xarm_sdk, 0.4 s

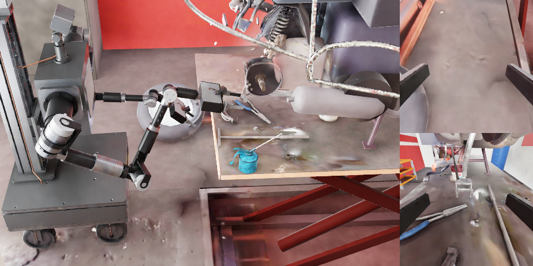R 772 -156 130, 98 -4 -21, -4 -100 0, 82. L 631 426 -395, 72 3 -69, 2 -100 -2, 82. Base. Camera 435 -1813 1297, 8 78 -62, 99 -10 0
right.set_servo_cartesian([771.7, -156.4, 129.5, 178.8, -77.8, -1.2])
right.set_gripper_position(846)
left.set_servo_cartesian([631.3, 425.8, -394.9, -178.6, -46.2, 0.2])
left.set_gripper_position(850)
base.move(0.0, 0.0, 0.0)

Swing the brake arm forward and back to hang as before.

right.set_servo_cartesian([789.1, -151.2, 129.6, 178.3, -78.0, -0.6])
right.set_gripper_position(685)
left.set_servo_cartesian([631.3, 425.9, -394.9, -178.5, -46.1, 0.2])
base.move(-0.2, 0.1, 0.0)
